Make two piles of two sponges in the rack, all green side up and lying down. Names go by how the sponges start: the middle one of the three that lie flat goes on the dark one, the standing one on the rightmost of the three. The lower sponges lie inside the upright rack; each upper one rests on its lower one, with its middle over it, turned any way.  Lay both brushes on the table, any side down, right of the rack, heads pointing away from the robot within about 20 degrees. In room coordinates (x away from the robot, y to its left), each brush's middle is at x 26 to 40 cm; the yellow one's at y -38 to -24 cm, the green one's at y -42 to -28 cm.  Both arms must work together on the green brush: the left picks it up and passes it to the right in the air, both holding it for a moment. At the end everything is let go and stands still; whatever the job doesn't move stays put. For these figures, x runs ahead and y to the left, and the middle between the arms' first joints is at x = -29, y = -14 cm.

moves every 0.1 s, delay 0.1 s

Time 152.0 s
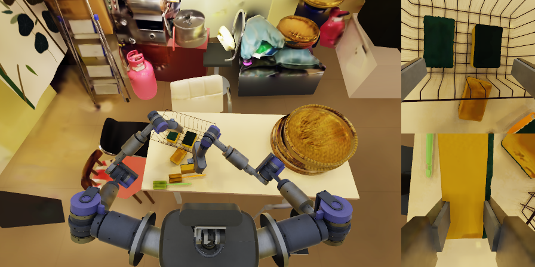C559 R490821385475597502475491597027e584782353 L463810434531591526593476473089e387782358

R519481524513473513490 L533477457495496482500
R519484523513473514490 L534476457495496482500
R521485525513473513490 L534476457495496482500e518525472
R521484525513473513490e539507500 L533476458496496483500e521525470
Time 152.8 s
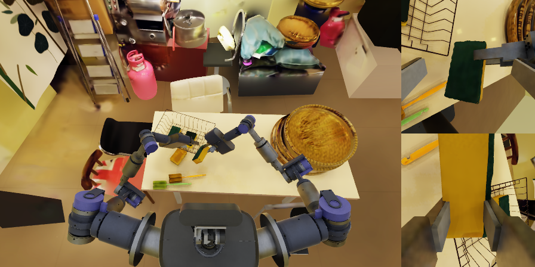C559 R506806403437577498427441535027e614785356 L489791400569570521572432490090e397799339

R512490515508483509490 L511493487498499494500
R508492511505488506490 L506497493e510504491
R506495507503492504490 L501499498e508502496
R503497503502496502490e497501499
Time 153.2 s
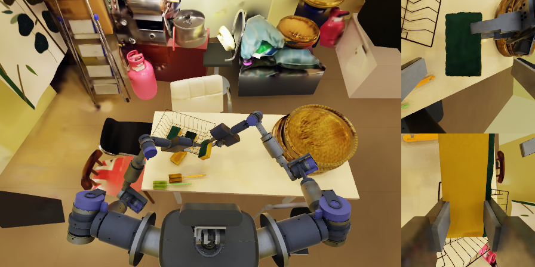C559 R509802409430570492429431514027e619783358 L492789396572566520569428492090e400802334

Re495502498
hold
hold
hold
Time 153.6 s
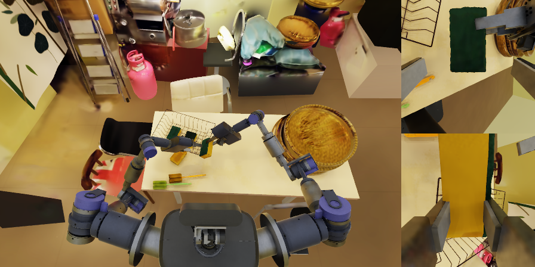C559 R510802410429570492429431514027e618783358 L492789396572566520569428492090e401802333

hold
L506505500
L511511500
L518517501501499500500
L523522502
L524523503
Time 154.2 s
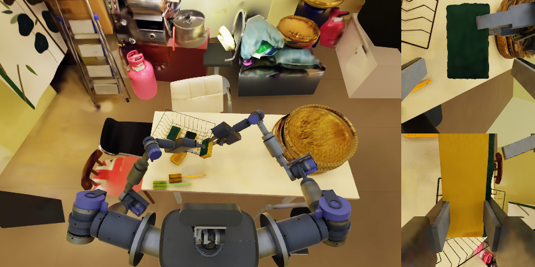C559 R510802410429570492429431514027e618783358 L499796397572566522568428492090e403803330

L523522505
L518516504
L513511503
Re494503497 L506506502500500500460
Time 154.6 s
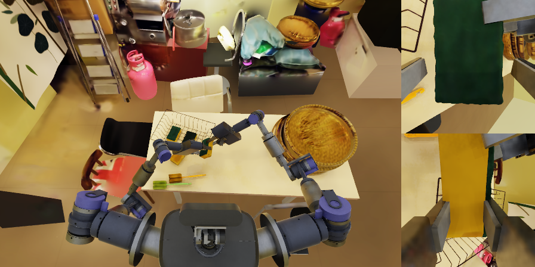C559 R510802410429570492429431514027e618783358 L507803399572566522568428492090e406804328

Re494503497 L501502500500500500460e493498505
L500500500500500500474e493498505
L500500501500500500491
L500500500500500500493
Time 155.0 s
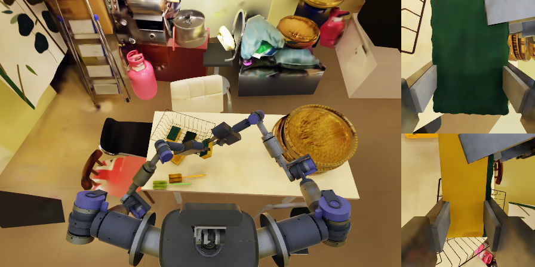C559 R511802410430571492429431514027e617784357 L507804399572566522569428492053e405804328

L500500499500500500493
R500500500500500500532 L501500500500500500493
R501500500500500500532 L500500501
R506494501500500500516 L494506500
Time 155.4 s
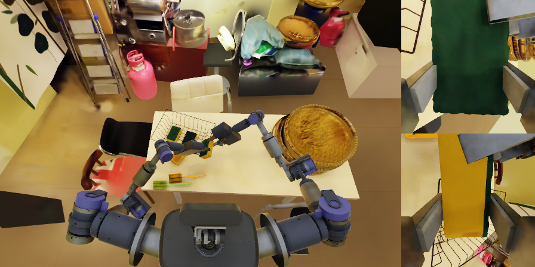C559 R510802409430571492429431514058e617784357 L507804399572566522569428492053e404804328

R511489502 L487511500500500501490
R514485499498503498500 L478512509501501506490
R517483496496507497500 L471511519503503510490
R499500487493515493500e493507493 L464509530504504513490
